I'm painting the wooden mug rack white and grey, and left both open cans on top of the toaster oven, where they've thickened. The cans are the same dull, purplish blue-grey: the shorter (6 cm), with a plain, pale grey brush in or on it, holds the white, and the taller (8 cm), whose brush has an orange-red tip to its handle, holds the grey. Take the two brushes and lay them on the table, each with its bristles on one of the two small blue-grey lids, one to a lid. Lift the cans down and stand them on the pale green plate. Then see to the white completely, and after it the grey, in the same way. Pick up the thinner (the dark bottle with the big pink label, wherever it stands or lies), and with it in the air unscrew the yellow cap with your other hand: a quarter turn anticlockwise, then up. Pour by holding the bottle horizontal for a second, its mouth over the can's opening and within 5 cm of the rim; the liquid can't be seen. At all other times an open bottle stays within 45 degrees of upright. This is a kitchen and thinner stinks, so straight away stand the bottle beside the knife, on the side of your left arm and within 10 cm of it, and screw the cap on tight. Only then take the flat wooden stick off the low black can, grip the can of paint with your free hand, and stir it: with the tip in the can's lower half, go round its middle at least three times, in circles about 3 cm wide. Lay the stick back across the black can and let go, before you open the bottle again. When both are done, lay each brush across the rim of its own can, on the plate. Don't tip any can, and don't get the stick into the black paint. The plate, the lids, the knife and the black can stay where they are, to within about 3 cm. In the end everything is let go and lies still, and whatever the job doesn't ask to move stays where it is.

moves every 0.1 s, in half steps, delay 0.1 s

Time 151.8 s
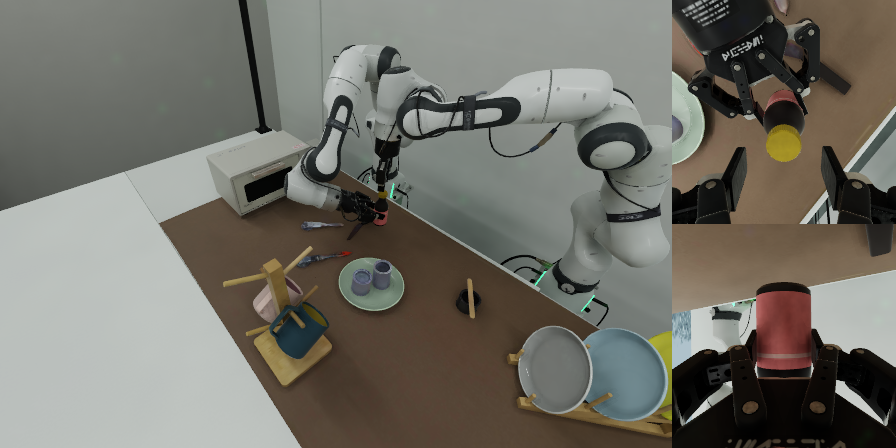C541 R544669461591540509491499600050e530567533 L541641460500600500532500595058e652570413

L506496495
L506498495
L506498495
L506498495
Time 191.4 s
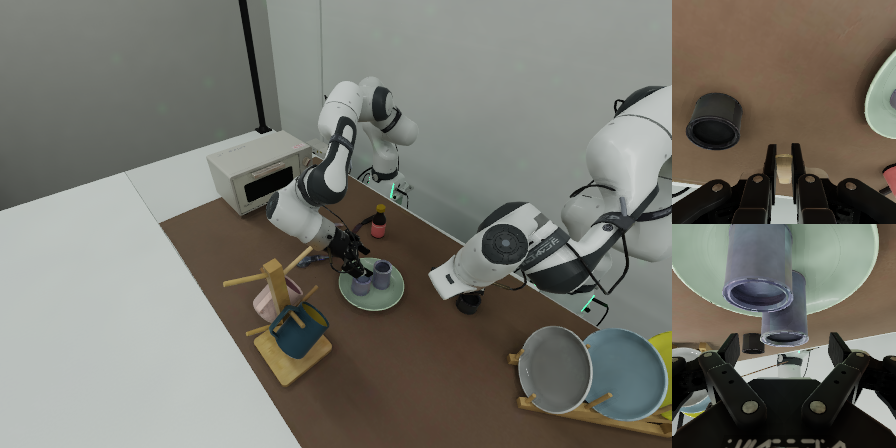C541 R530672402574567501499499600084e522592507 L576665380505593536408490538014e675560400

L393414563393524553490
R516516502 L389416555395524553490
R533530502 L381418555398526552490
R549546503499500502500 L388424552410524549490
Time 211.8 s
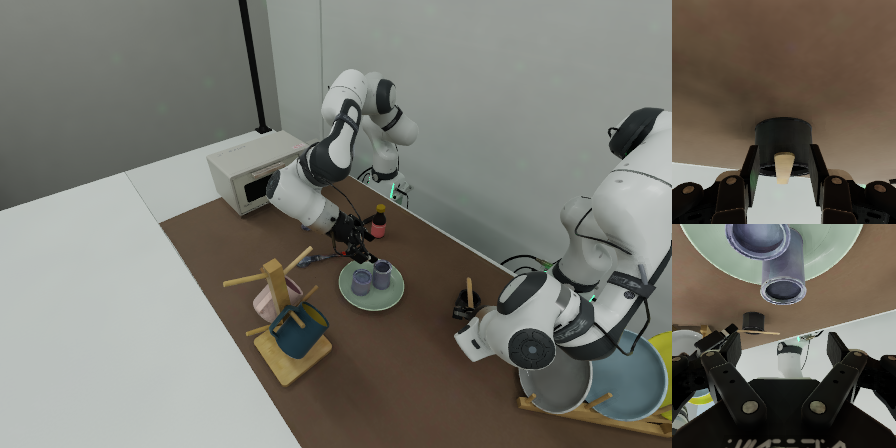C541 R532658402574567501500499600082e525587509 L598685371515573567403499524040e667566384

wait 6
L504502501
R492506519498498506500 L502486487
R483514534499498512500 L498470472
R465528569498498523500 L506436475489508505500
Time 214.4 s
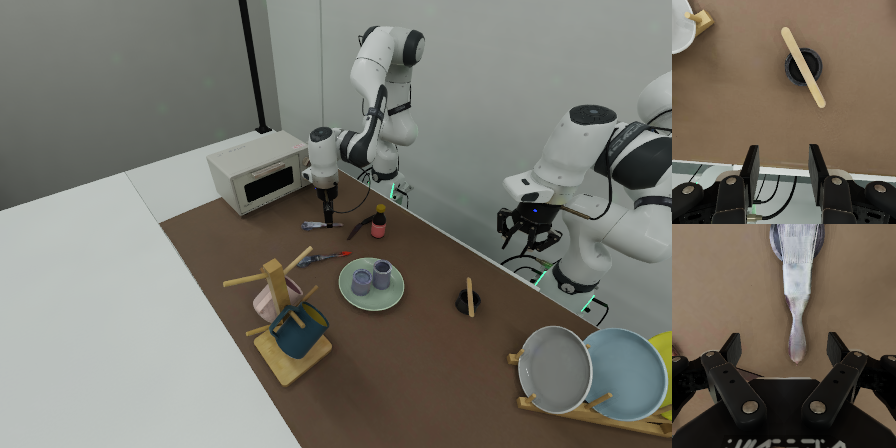C541 R497686468505600501497499600082e551557549 L615639386499600500428499569040e724567437

R495490521497500510500 L494504495
R495490521497500510500 L495504496
R495490521497500510500 L495500496
R498490520499500509500 L498496496
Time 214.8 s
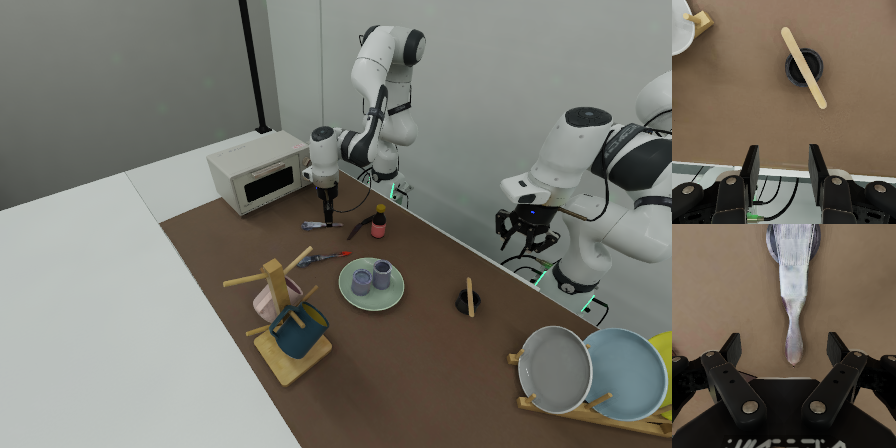C541 R496686469503600500497500600082e552557550 L615641385500600500428500570040e723567437

R501490516500500507500 L498494496
R503494510 L500494497
L500494500
hold
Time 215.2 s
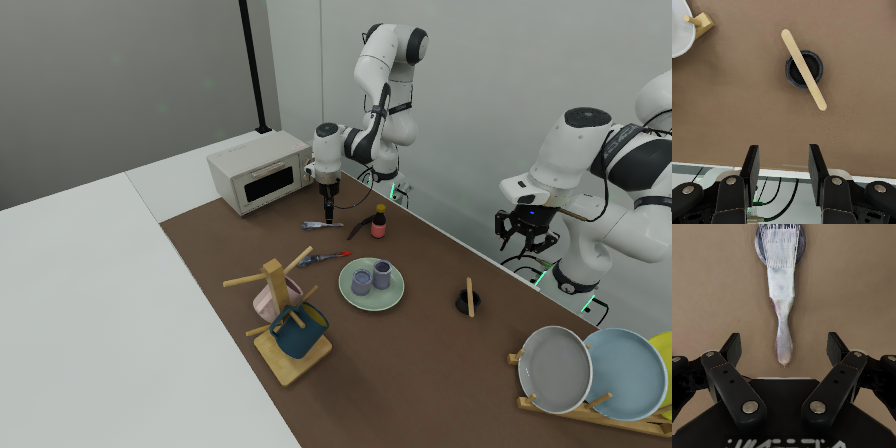C541 R496685472499600500497500600082e554556553 L614640385500600500428500569040e722567437

R500504493
R500504493
R500504493 L503500502
R499504494 L503500502
R497504493 L503500502
R496504495
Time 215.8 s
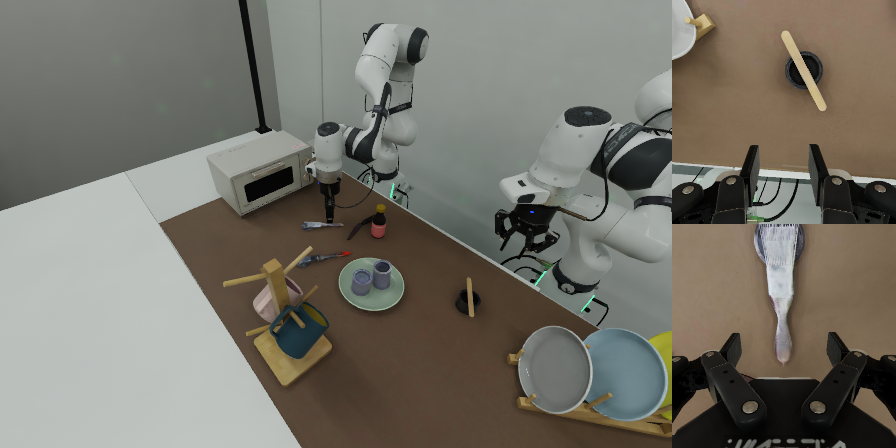C541 R497685472499600500497500600082e555556553 L614640385500600500428500569040e722567437

R496504495
R496504495
R496504495
R496502495
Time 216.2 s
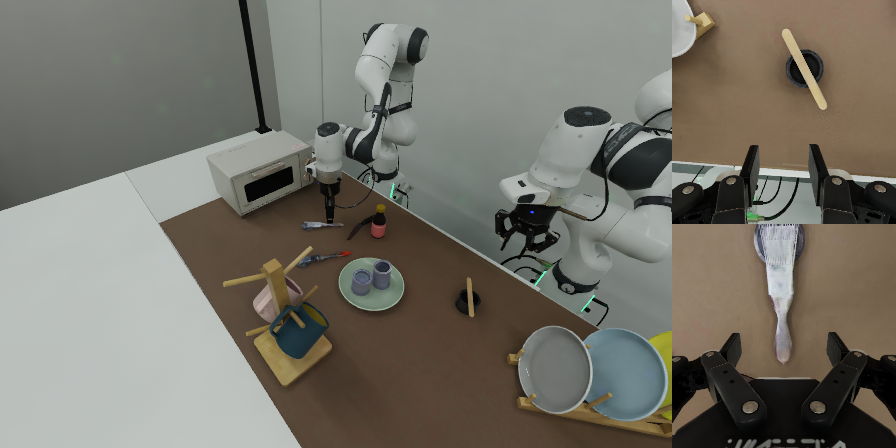C541 R497685472499600500497500600082e555556553 L614640385501600500428500569040e722567437

R496502495
R496500495
hold
hold
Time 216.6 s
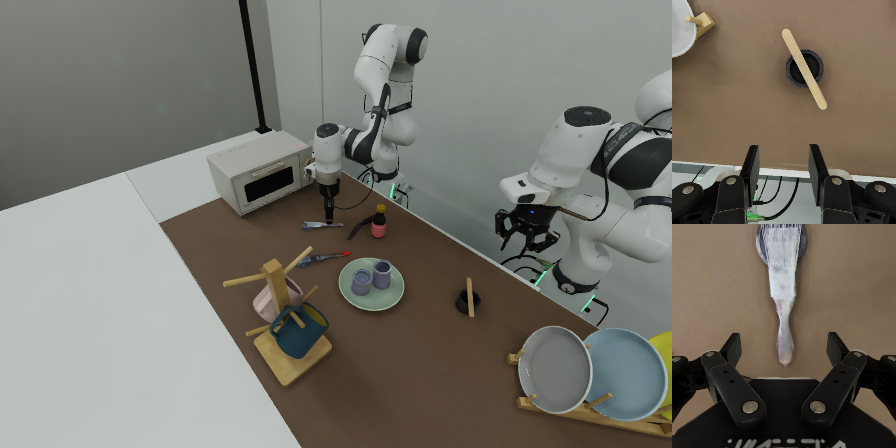C541 R496685471499600500497500600082e554556552 L614640385501600500428500569040e722567437

hold
hold
hold
R500514503498500499464
R500530503498502499464
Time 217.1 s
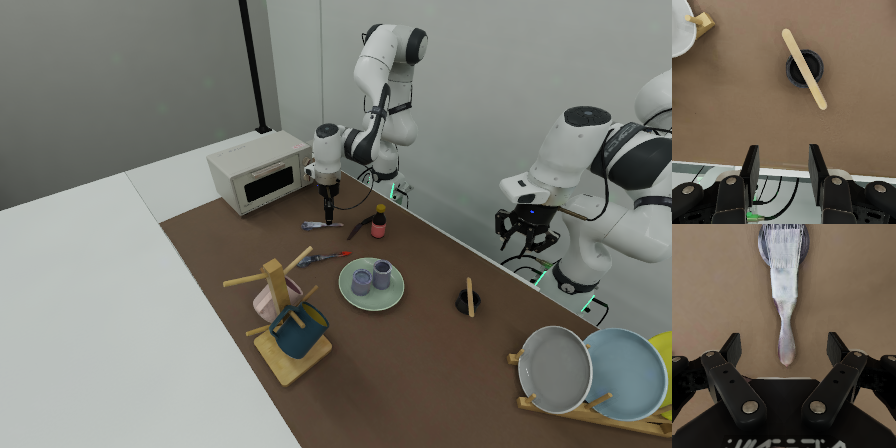C541 R496685471499600500497500600081e553556552 L614640385501600500428500569040e722567437

R500544503498502499466
R502554504501502498482
R505550506
R505542506
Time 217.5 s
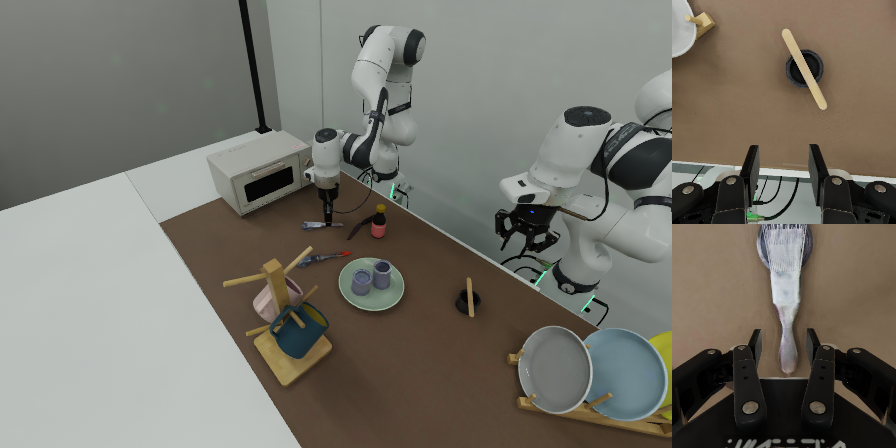C541 R495690470500600500497500600046e551557549 L614640385501600500428500569040e722567437

R504526505
R504514505
R504504505
R504500505
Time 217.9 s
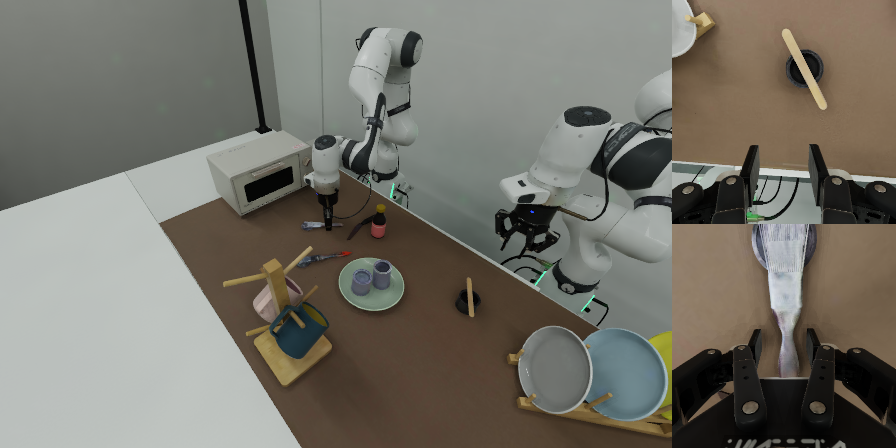C541 R496694470501600501498499600046e548558547 L614640385501600500428500569040e722567437

R504500505
R504500505
R504500508
R504500508
R504500508
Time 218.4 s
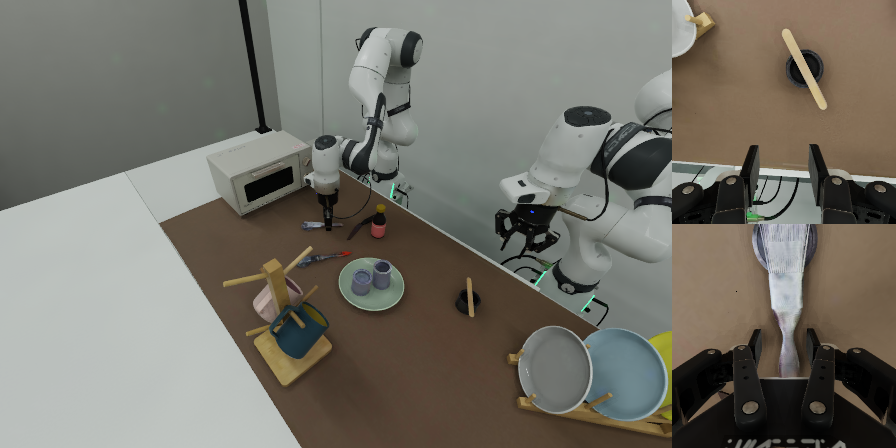C541 R495694470500600501498499600046e548558547 L614640385501600500428500569040e722567437

R504498505
R502496504
R502494504
R502494504
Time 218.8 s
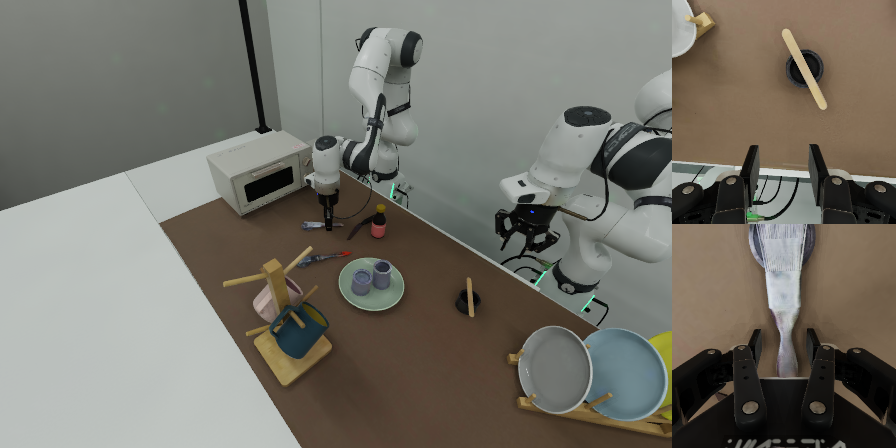C541 R496695471500600501498499600046e549558547 L614640385501600500428500569040e722567437

R500494503499500502460
R502494501499500502460
R500496500499500502460
R500498500500500500472
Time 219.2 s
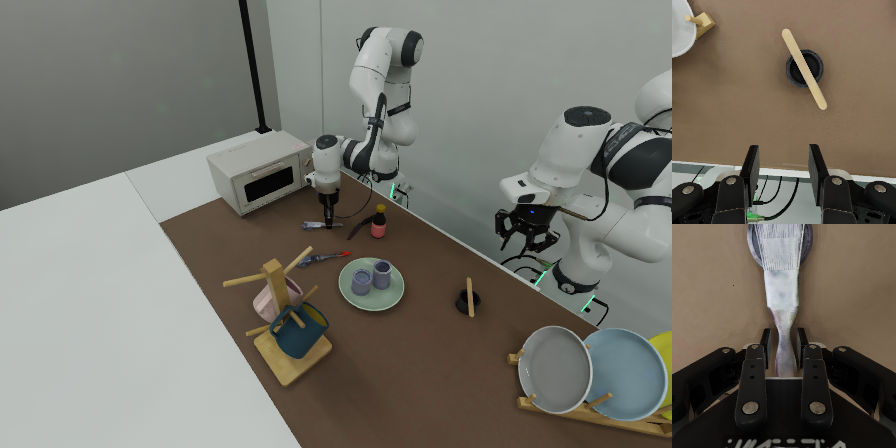C541 R496694471500600500498500600020e549557547 L614640385501600500428500569040e722567437

R500500500500498500488
R501502498500498500493
R501502498500498500493
R500502497498500499493
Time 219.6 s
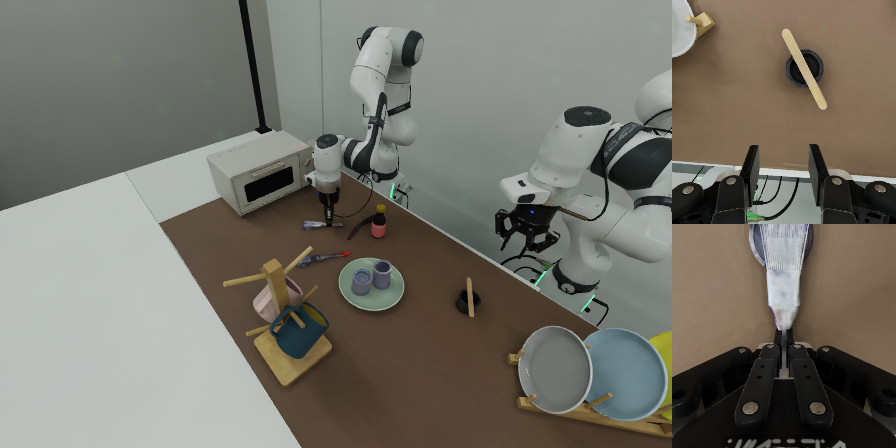C541 R496694471499600500498500600007e550557548 L614640385501600500428500569040e722567437

hold
hold
hold
hold
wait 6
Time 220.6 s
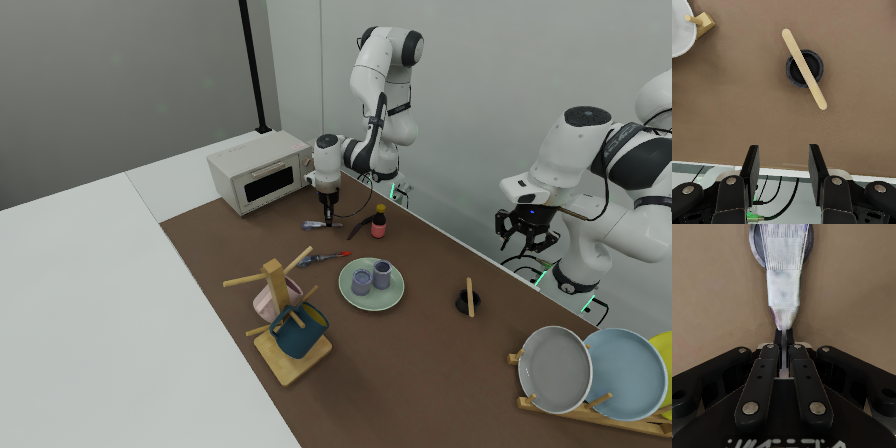C541 R496694471499600500498500600007e550557548 L614640385500600500428500569040e722567437

R501482498
R501462498
R507430483503486500493
R515402469504474501493
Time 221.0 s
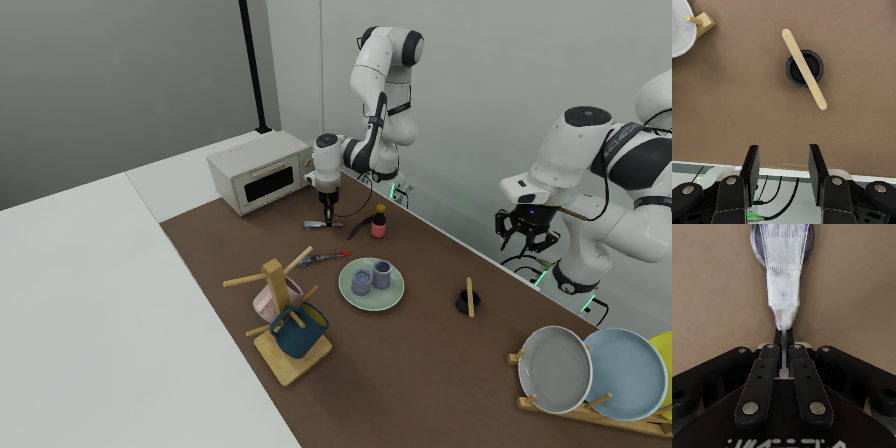C541 R496693471500600499498501600007e550557548 L614640385500600500428500569040e722567437

R530404435506448502493
R542420404508428503493
R551446384509416504493
R552466377511410505493
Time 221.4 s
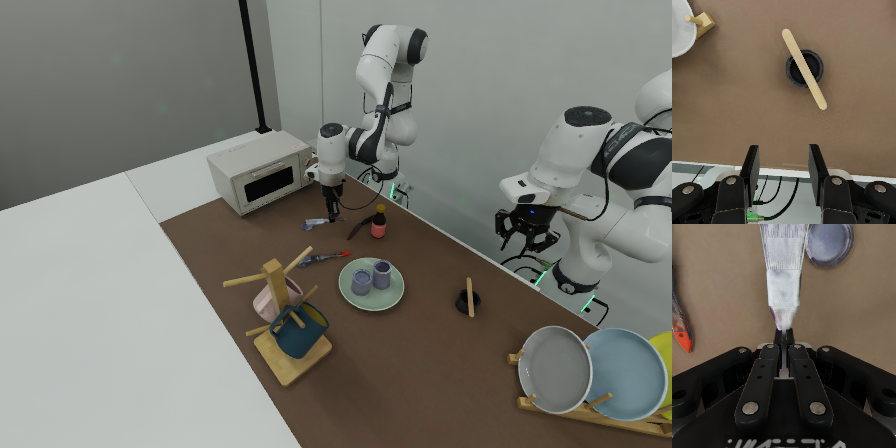C541 R500681462499600499473501596007e553556550 L614640385500600500428500569040e722567437

R544480374514408505493
R536490371515406506493
R532492367517406507493
R531492365517408507493
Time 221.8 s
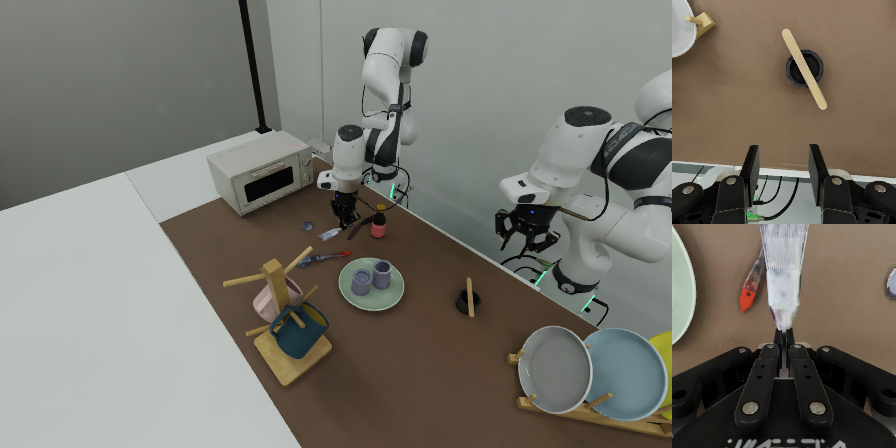C541 R510676445496600500432497574007e552558544 L614640385500600500428500569040e722567437

R532490363515408506493
R532486363514408508493
R529486371514412508493
R527488377513418509493
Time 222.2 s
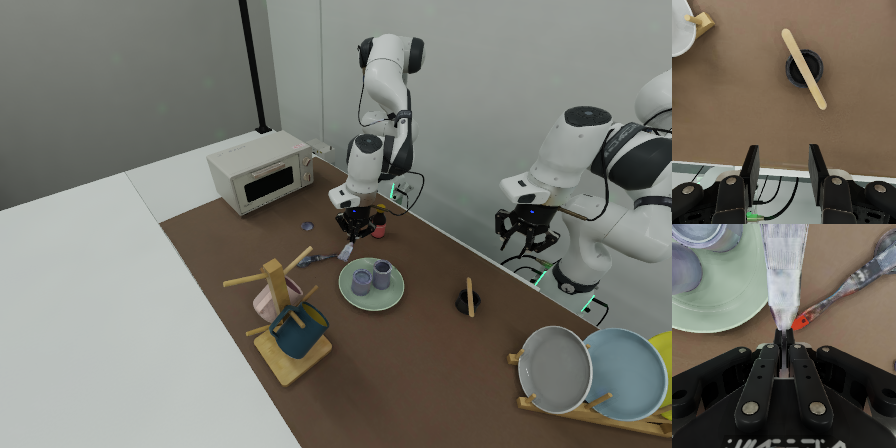C541 R517673426493600501406493534007e548562533 L614640385500600500428500569040e722567437

R519492398511434508493
R511496417511448508493
R497500446510468507493
R489502467508482506493
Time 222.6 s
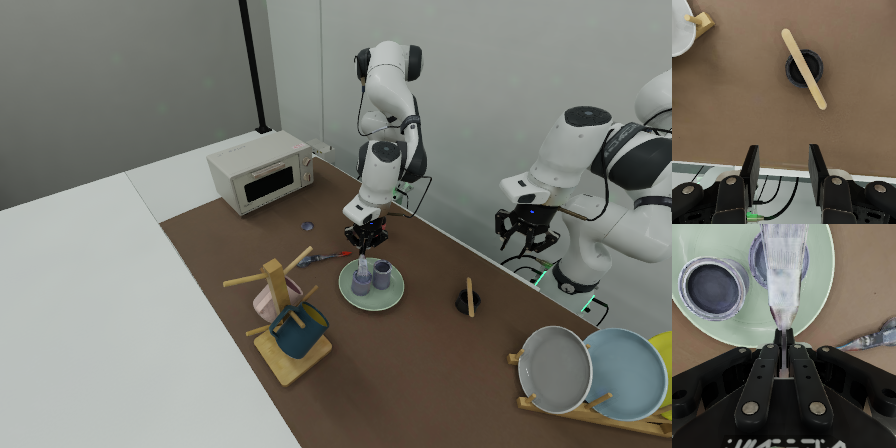C541 R523671413490600500400490501007e545566525 L614640385500600500428500569040e722567437

R483502483508492506493
R484502491508496506493
R485500494506498505493
R486502492505498506493
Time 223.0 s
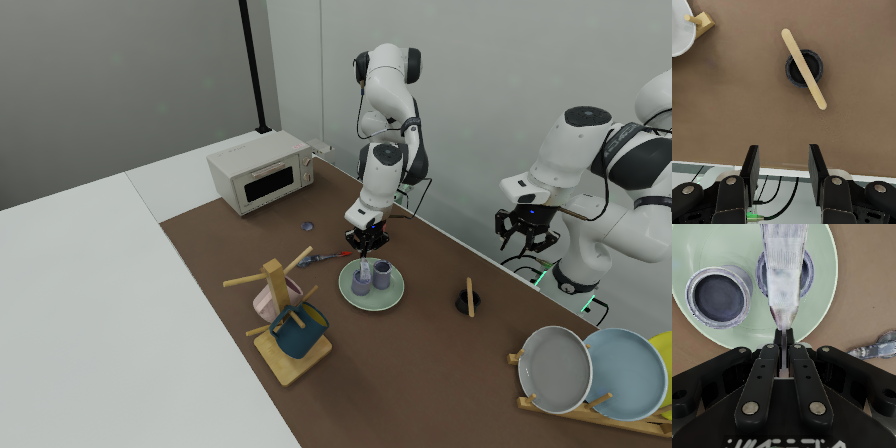C541 R522671411490600500401490496007e545568523 L614640385500600500428500569040e722567437

R489502492505498504493
R493504493
R497504493
hold
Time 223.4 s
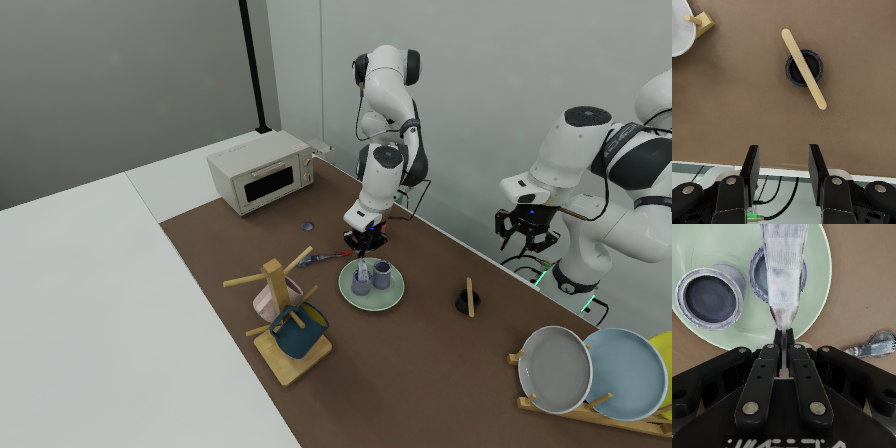C541 R521672410489599503401489494007e544569521 L614640385500600500428500569040e722567437

hold
R500498503
R499496504
R499496504
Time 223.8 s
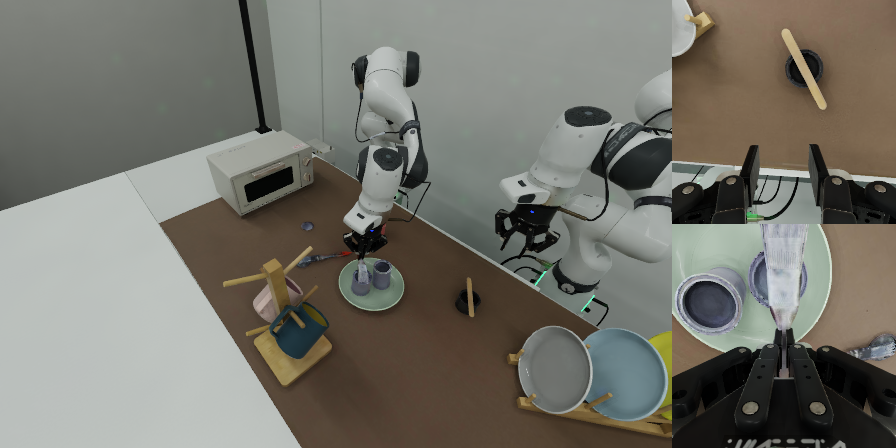C541 R521672409489599503401489494007e544570520 L614640385500600500428500569040e722567437

R499496504
R499496504
R499496504
R499496504
R498510506503500510493
R498522506509500519493
R501528506507502517493
R507534500506502512494
R506536499504502505493
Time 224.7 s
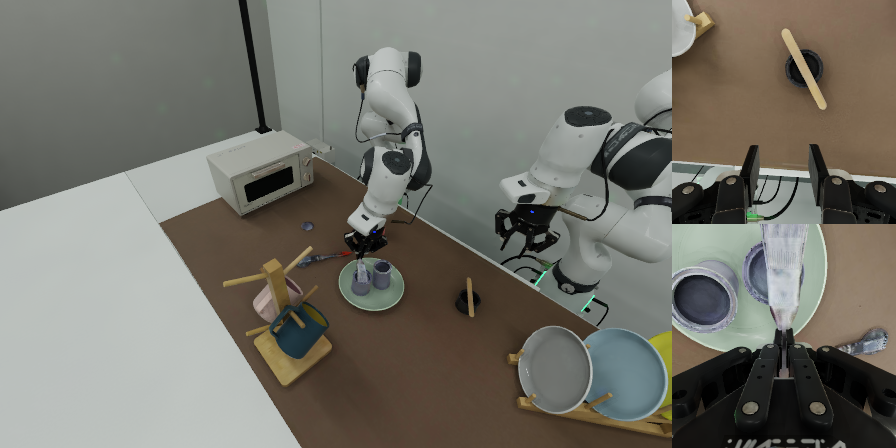C541 R520673410481598506402482492007e544570519 L614640385500600500428500569040e722567437

R498536499
R497528498
R498522496
R501516496
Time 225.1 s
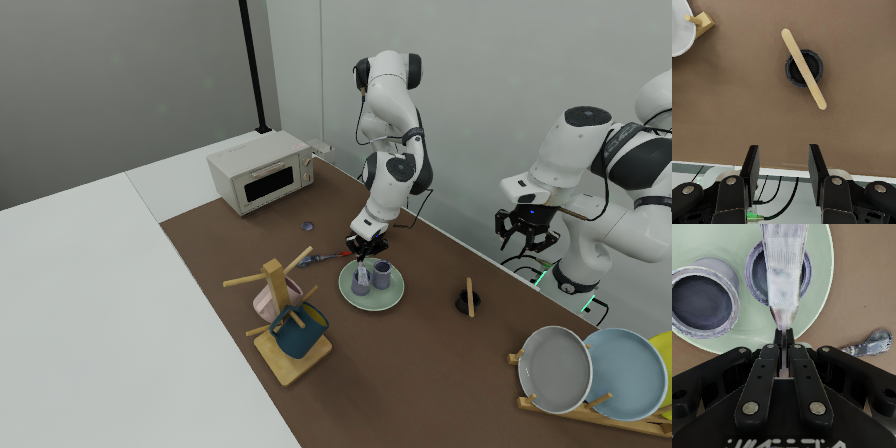C541 R521676411480598508402481492007e545571518 L614640385500600500428500569040e722567437

R502514494
R502512494
R502512494
R502510494
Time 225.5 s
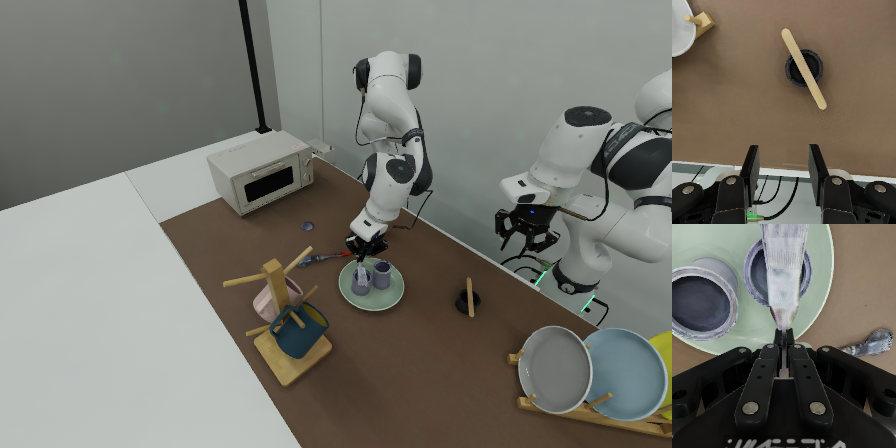C541 R520677411480598508402480492007e544571517 L614640385500600500428500569040e722567437

R500508493
R501506496
R500506497
R501504498
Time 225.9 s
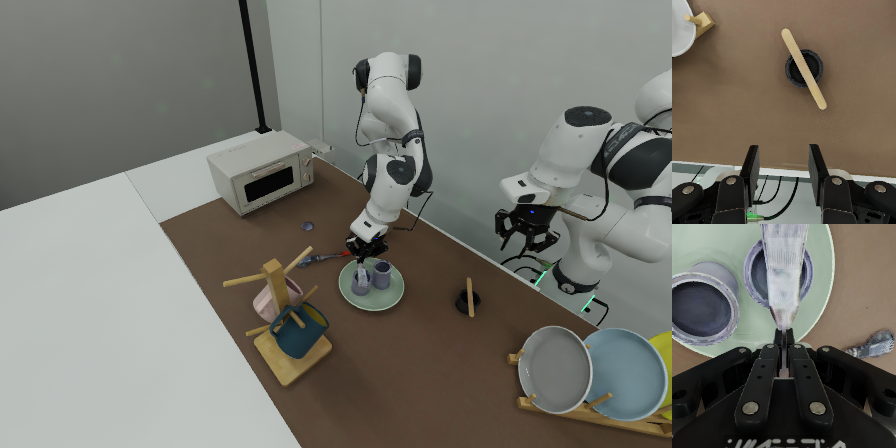C541 R521677410480598507402480493007e544571517 L614640385500600500428500569040e722567437

hold
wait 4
R500502500500500500539
R500502500500500500539
R500502500500500500539
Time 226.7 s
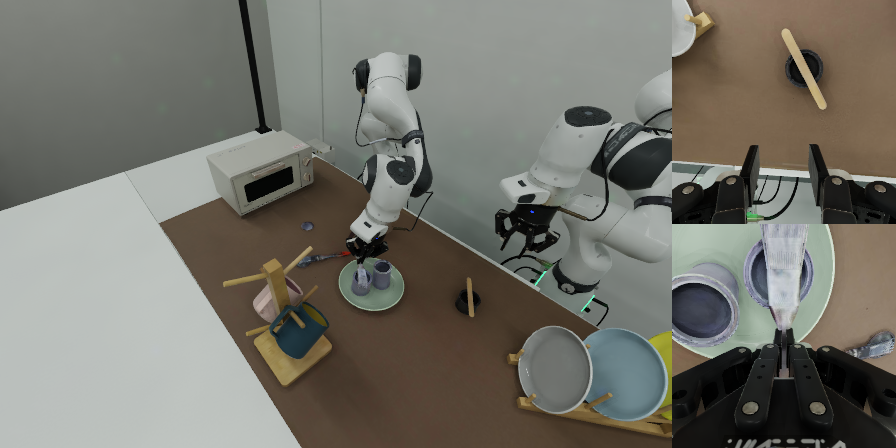C541 R521678410480598507402480493013e544571517 L614640385500600500428500569040e722567437

R498498499500500500526
R498490499497500500514
R497486498
R498486499
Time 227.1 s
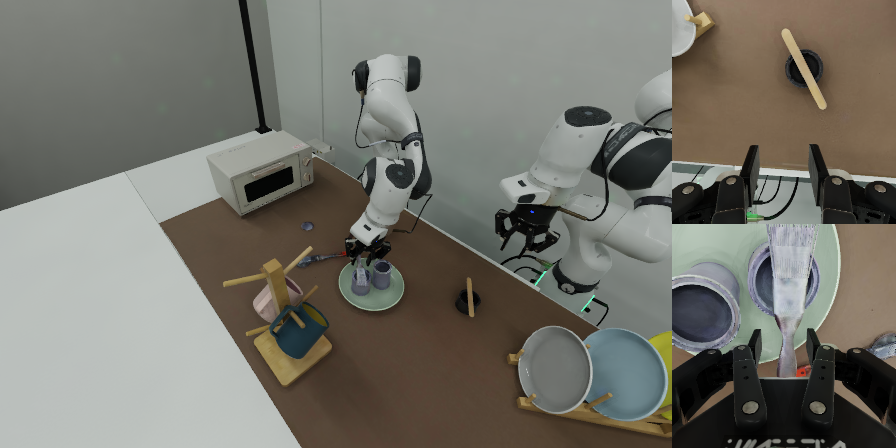C541 R521679410480598508402481493046e544572516 L614640385500600500428500569040e722567437

R499488502
R499490504
R500492507
R500494507
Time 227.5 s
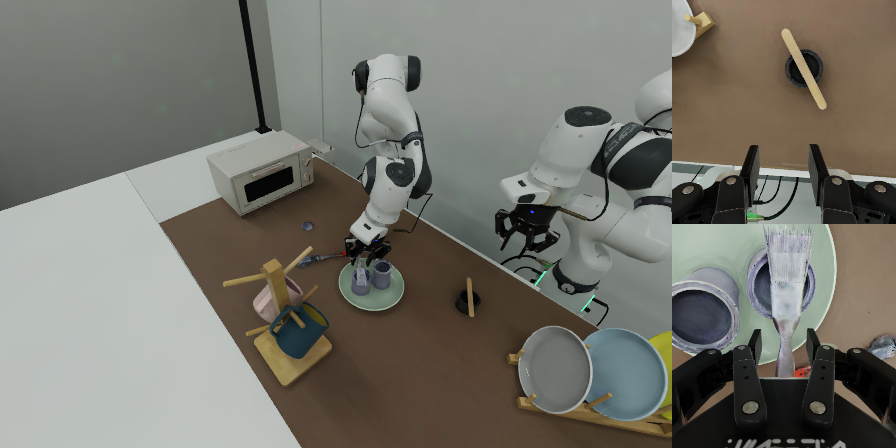C541 R521678409480598507402481493046e544572516 L614640385500600500428500569040e722567437

R500496507
R500500510
R500502510
R500504510
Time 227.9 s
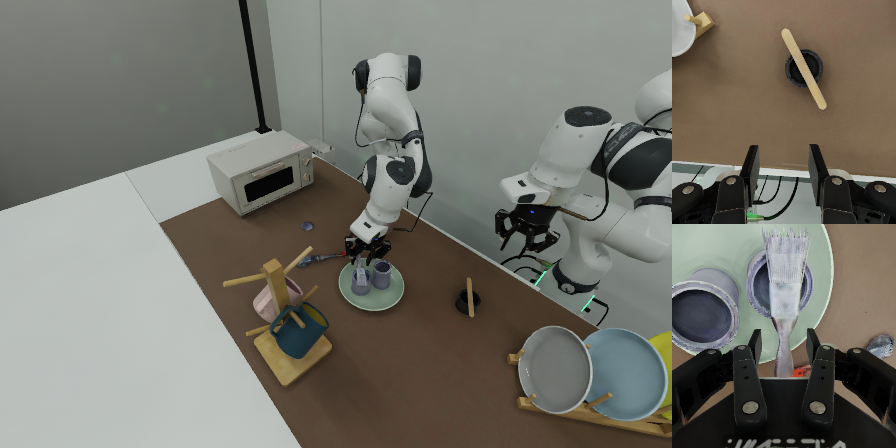C541 R521677409480598506402480493046e544572517 L614640385500600500428500569040e722567437

R504482508
R509460504
R503432510498516499500
R501410516498530496500
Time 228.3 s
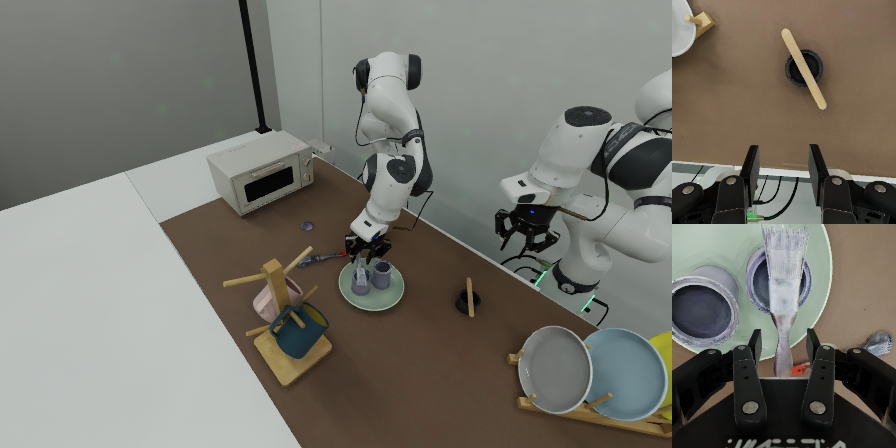C541 R520675410479598506402480494046e545571518 L614640385500600500428500569040e722567437

R486422527493554493500
R471440533489574487500
R455476542488586486500
R449504547486592485500
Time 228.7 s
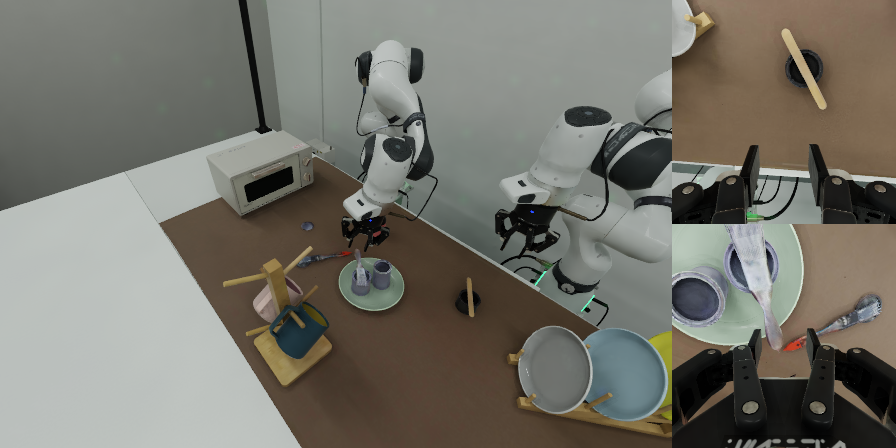C541 R517664414482598507404480521046e546567523 L614640385500600500428500569040e722567437

R451532551486592485500
R454546550485592487500
R456562547484592488500
R459570547482594487500
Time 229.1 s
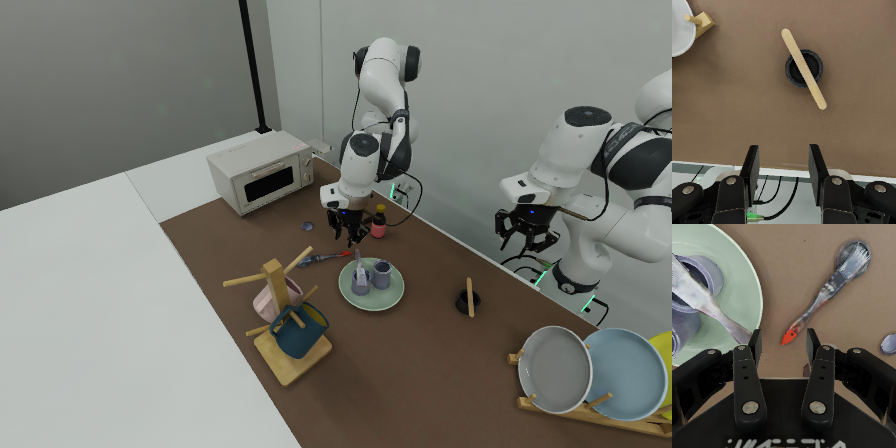C541 R507668422490599508424487564046e544566526 L614640385500600500428500569040e722567437

R461580544482590487500
R462584542484586488500
R472570532487568491500
R482556522489552492500
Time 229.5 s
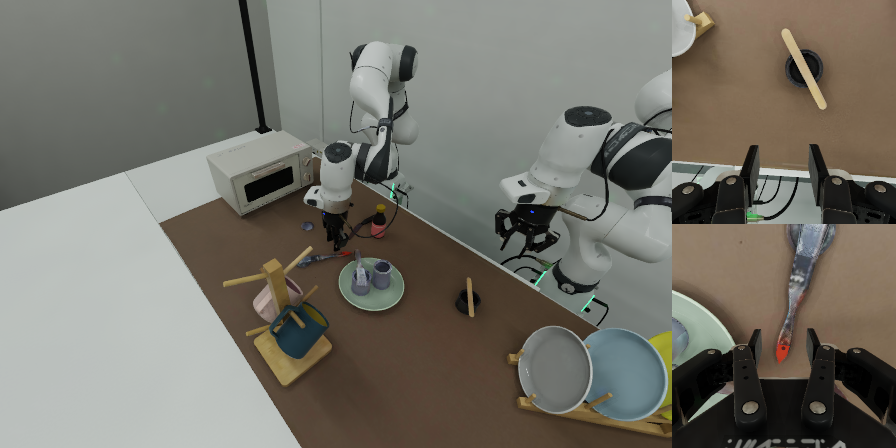C541 R500680430496600504459495591046e542565528 L614640385500600500428500569040e722567437

R496532505490532493500
R505514494492518494500
R509504487494508495500
R508498486495504496500
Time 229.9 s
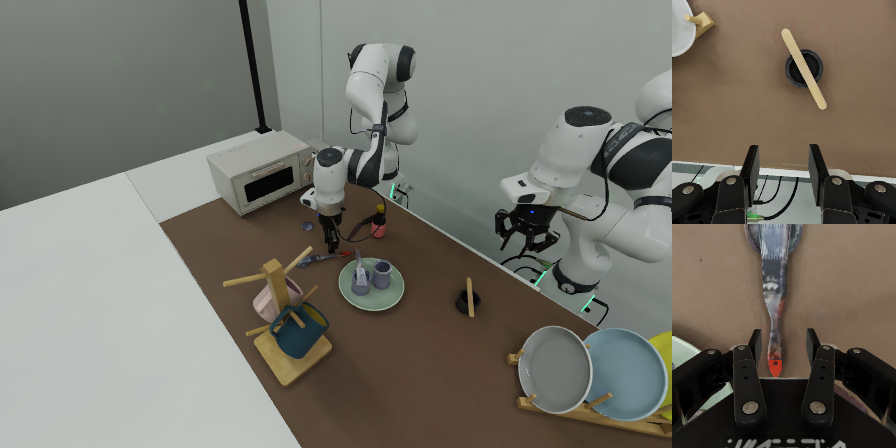C541 R497685433498600502475497597046e541565529 L614640385500600500428500569040e722567437

R508498486495504496500
R507498487
R504500491
R505500494
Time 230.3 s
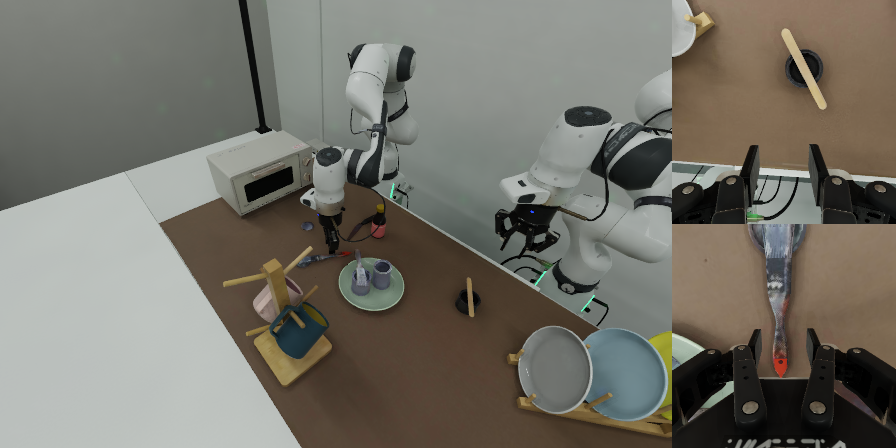C541 R498685432500600501477499597046e541565529 L614640385500600500428500569040e722567437

R504500495
R502500497
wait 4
R500516497
R500530497
R500544497
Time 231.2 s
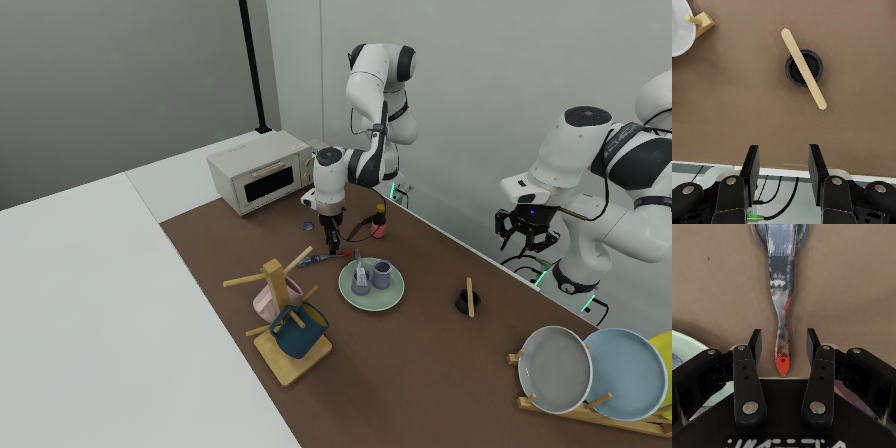C541 R498685431500600500477500597046e541566528 L614640385500600500428500569040e722567437

R498556499
R498556499
R497552500
R496536499
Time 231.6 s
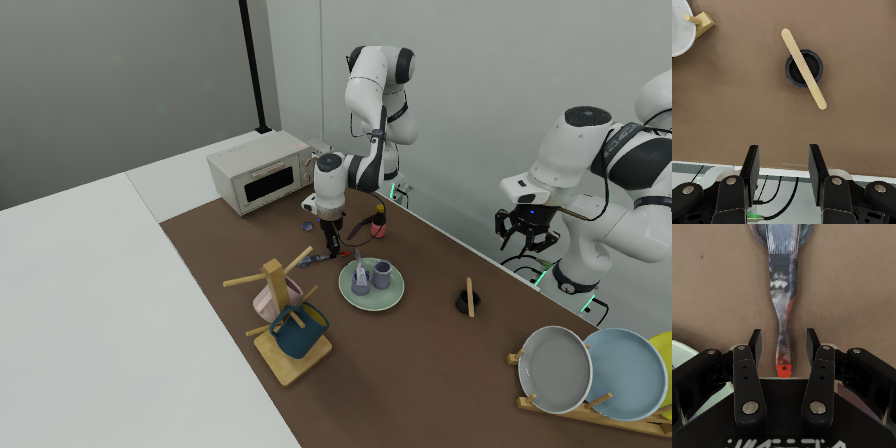C541 R499690431500600500477500597046e540567527 L614640385500600500428500569040e722567437

R494524501
R494514501
R494510501
R494510501
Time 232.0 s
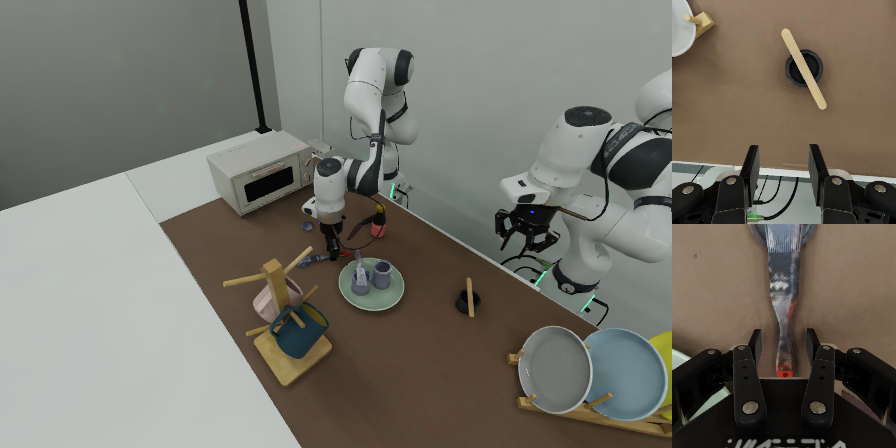C541 R499693431501600500477500597046e539568525 L614640385500600500428500569040e722567437

R494510501
R494510501
R494510501
R494508501
R494504501
R494500501
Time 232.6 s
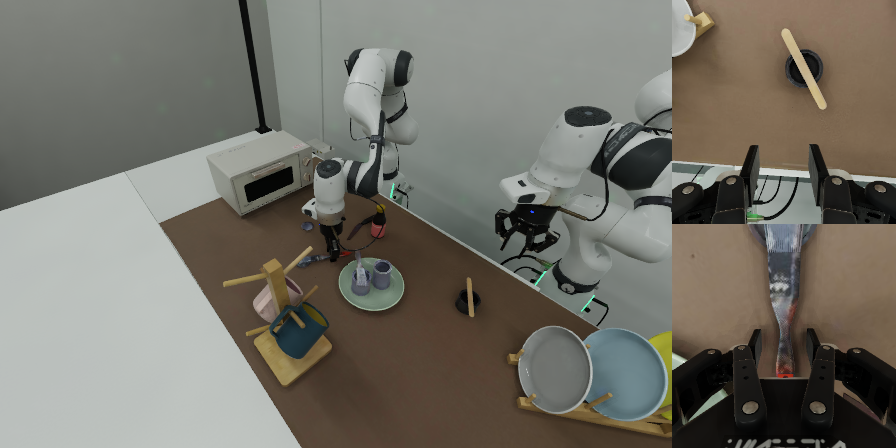C541 R499694431501600500477500597046e538568525 L614640385500600500428500569040e722567437

R497498500
hold
hold
hold
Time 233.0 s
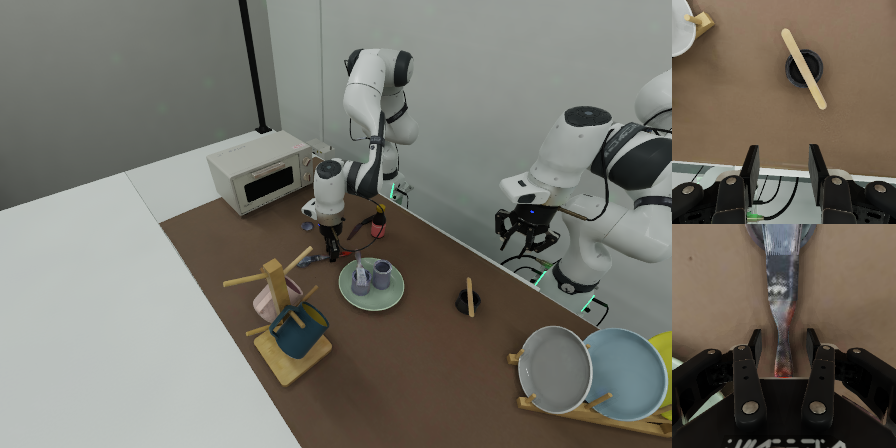C541 R498695431500600500477500597046e538568525 L614640385500600500428500569040e722567437

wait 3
R498498499500500500460
R498498499500500500460
R500498500500500500460
R500498500500500500472
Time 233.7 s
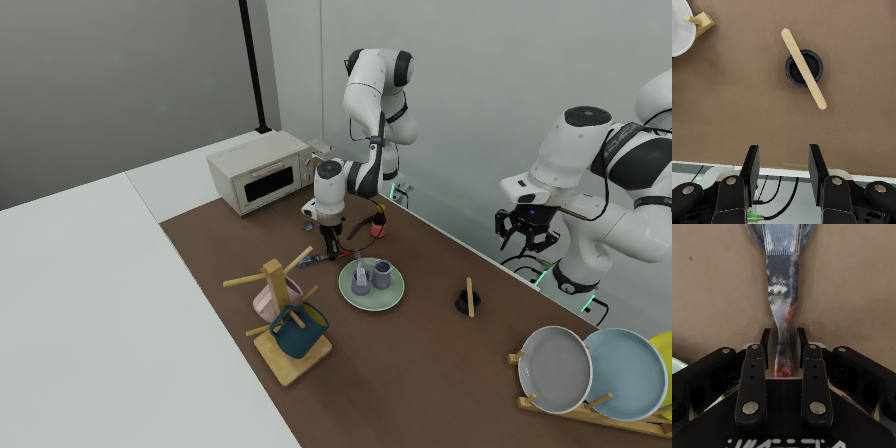C541 R498695431500600500477500597020e538568525 L614640385500600500428500569040e722567437

R500498500500500500488
R500498500500500500493
R500498500500500500493
R500498500500500500493
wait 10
R500478500
R500456500
R510420500500490500493
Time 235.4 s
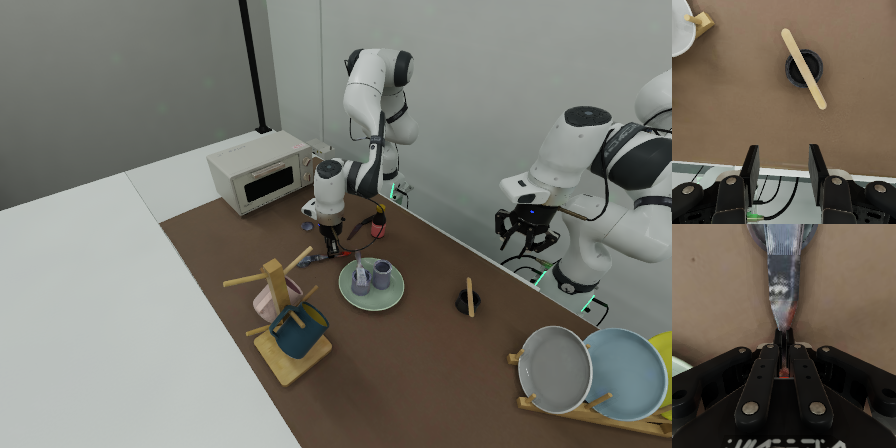C541 R498694431500600500477500597007e539568525 L614640385500600500428500569040e722567437

R521390498503480500493
R551374490504452501493
R574372482507428500493
R592392475507412500493
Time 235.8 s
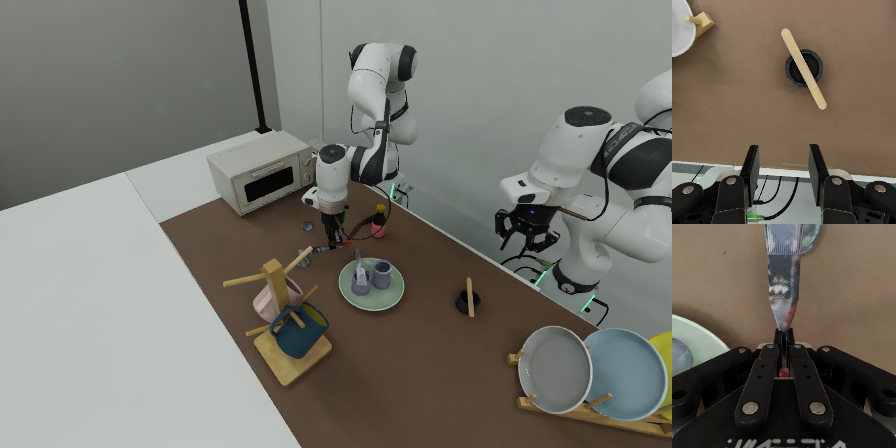C541 R501679429498600501466499594007e542565529 L614640385500600500428500569040e722567437

R597414471509404501493
R594442469509402501493
R591460470510400503493
R587480469512400501493
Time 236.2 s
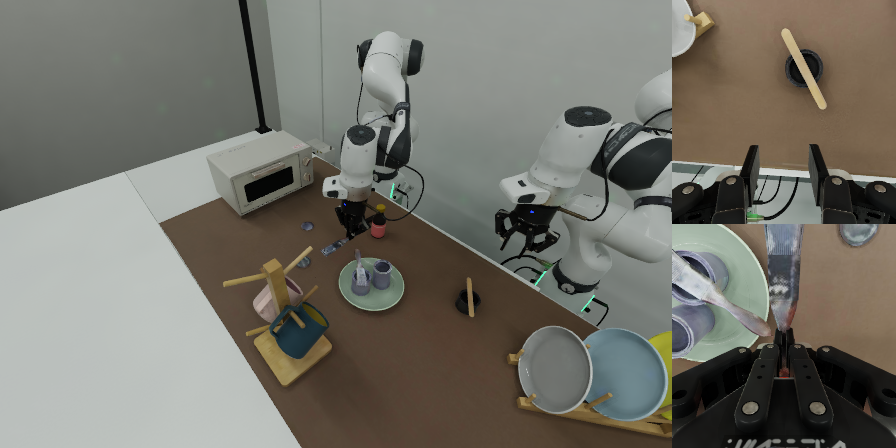C541 R515665424495600502428495569007e548562532 L614640385500600500428500569040e722567437

R587492469512400501493
R585506468510402500493
R583520464510404500493
R569528466510418500493
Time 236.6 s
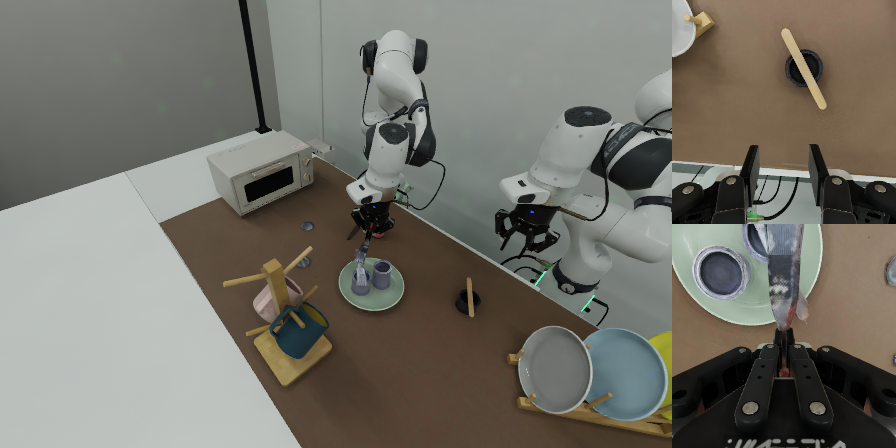C541 R529662420491600503404491528007e551562531 L614640385500600500428500569040e722567437

R555532468508432499493
R533528475507456497493
R515522479505474496493
R503514482504486495493
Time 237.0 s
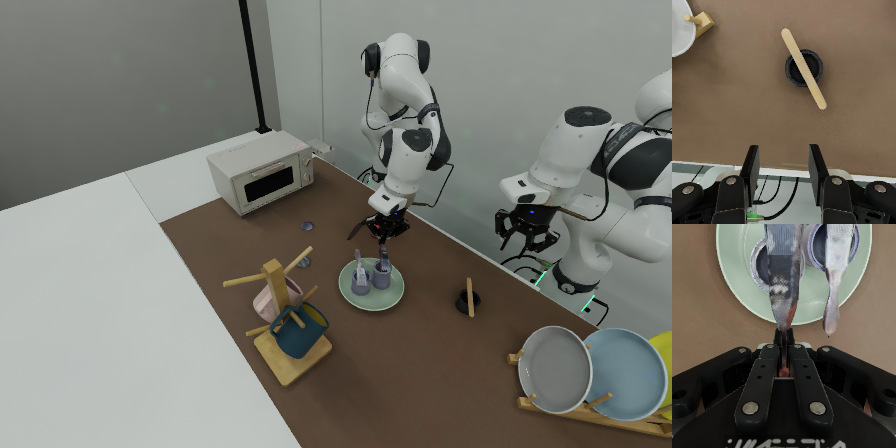C541 R537665418488599504401488498007e552563529 L614640385500600500428500569040e722567437

R501512486504490495493
R501510488502490497493
R500510490502492497493
R501510491502494497493
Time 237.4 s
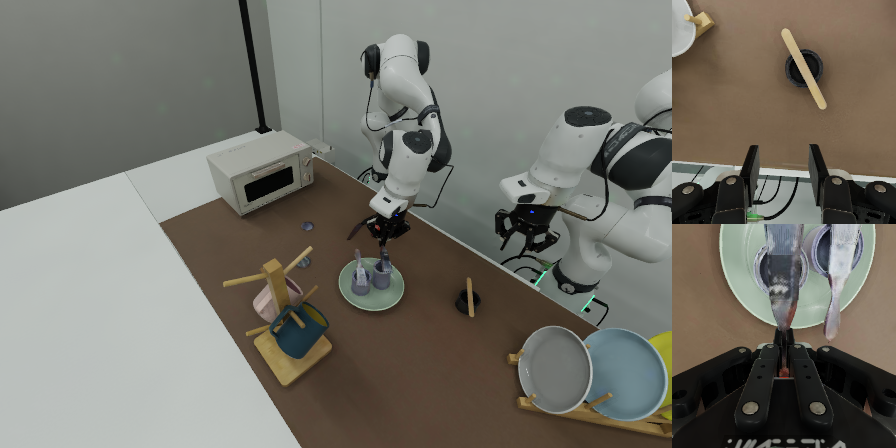C541 R537665416489599504401489495007e551564528 L614640385500600500428500569040e722567437

R502508494
R501504496
hold
R500496503
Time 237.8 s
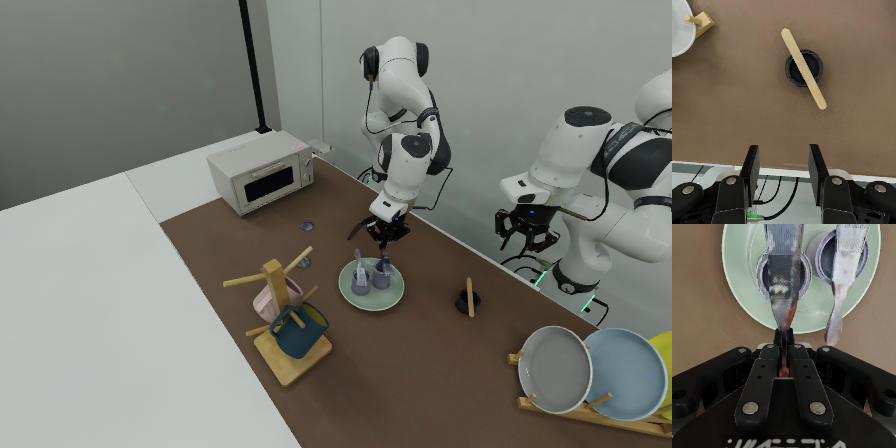C541 R537667415490599505401490493007e550565526 L614640385500600500428500569040e722567437

R499496504
R501496506
R501498506
R501498506
